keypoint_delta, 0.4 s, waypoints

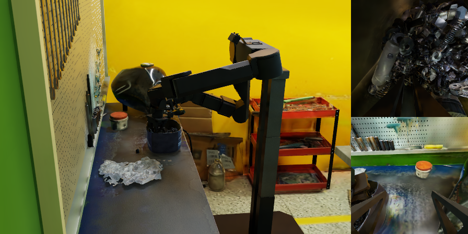R -85 664 2007, -93 35 -12, -12 3 99, 99. L -101 758 1832, -8 99 -6, 67 1 -74, 17. Camera 824, 0 34 94, 100 0 0

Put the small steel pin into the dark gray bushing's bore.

R500500500 L501499498492500511509500493
